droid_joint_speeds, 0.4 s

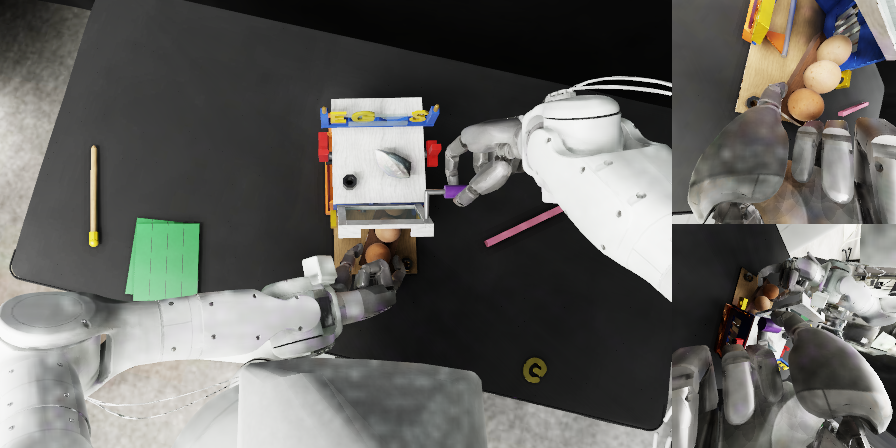R joints 126 -18 -61 75 -40 27 10, 449 -84 222, -59 15 -80, -81 -21 55, 16, tips -43 -82 195, -41 -106 195, -24 -78 96, -5 -82 91, 16 -87 80. L joints 41 -32 4 95 132 7 2, 353 1 57, 88 -7 -46, -8 -100 -1, 52, tips -50 65 199, -49 128 200, -25 77 99, -5 79 94, 14 83 85. Camera 245 48 1012, 15 4 -99, 24 -97 0

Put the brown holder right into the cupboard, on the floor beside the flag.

[0.00, 0.00, 0.00, 0.00, 0.00, 0.00, 0.00, 1.00, 0.000, 0.000, 0.000, 0.000, 0.000, 0.000, 0.000, 0.000, 0.000, 0.000, 0.000, 0.000, 0.000, 0.000, 0.000, -0.06, 0.10, 0.11, -0.08, -0.01, 0.04, 0.05, 0.69, 0.000, 0.000, 0.000, 0.000, 0.000, 0.000, 0.000, 0.000, 0.000, 0.000, 0.000, 0.000, 0.000, 0.000, 0.000]
